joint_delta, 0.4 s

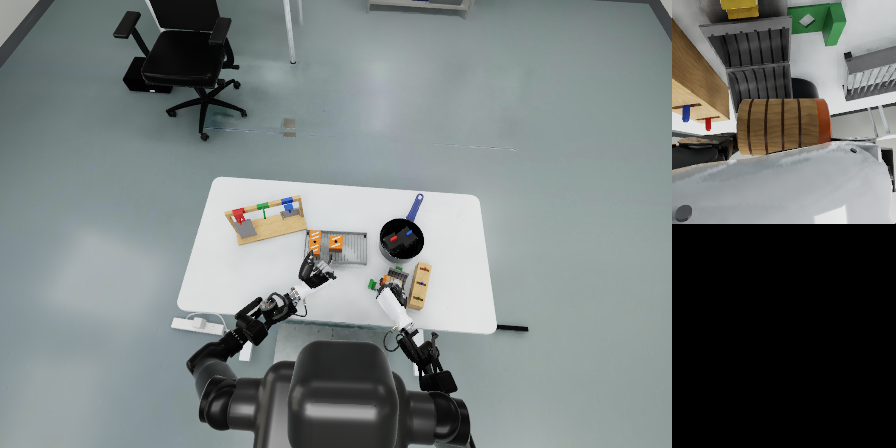R joints -19 -11 78 112 128 -21 6, 370 -181 76, 77 -13 -63, 27 95 13, 66, tips -52 94 196, -53 191 182, -63 128 153, -84 130 144, -104 131 134. L joints -16 16 -43 -83 -73 0 15, 454 72 93, 99 1 13, 8 -87 -49, 65, tips 39 110 194, 40 195 190, 56 130 159, 76 134 150, 96 137 141. Camera 67 10 1147, 43 2 -90, 7 -100 2

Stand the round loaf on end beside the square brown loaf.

R495514500508503488474455t500499500i500500500 L473517539484640451457504t500500500i500500500
